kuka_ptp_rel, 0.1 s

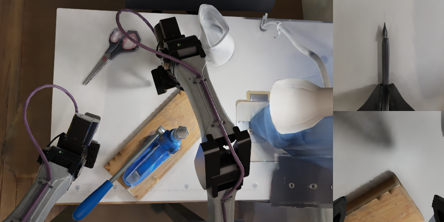R joints 15 135 115 -75 13 0, 435 -149 67, 0 -23 -97, 27 -94 22, 89. L joints -23 91 41 -27 -1 -5, 261 123 17, 21 -7 -98, -31 -95 0, 6. Camera 212 26 1004, 14 -14 -98, -2 -99 14

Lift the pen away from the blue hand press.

R: GRIP(89.6)
L: PTP_REL {A1 0.05, A2 -1.92, A3 1.92, A4 -4.20, A5 0.11, A6 0.06}
L: GRIP(0.0)
